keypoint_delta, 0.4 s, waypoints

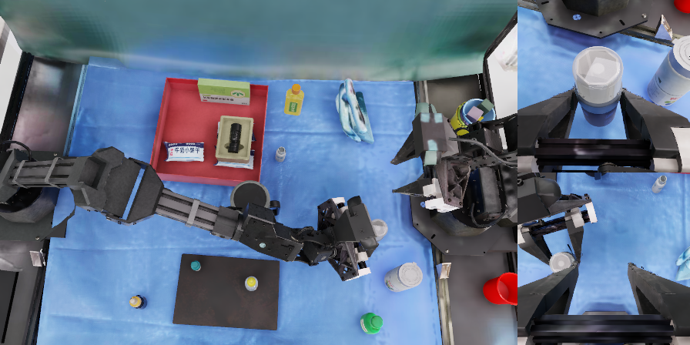R 248 698 260, -57 82 2, 2 -1 100, 46. L 230 854 190, 81 54 22, 26 -1 -96, 38. Camera 942, 1 94 35, 100 -1 0

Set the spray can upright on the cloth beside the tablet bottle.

R500500500500500505500500496 L507525495499489525522488452
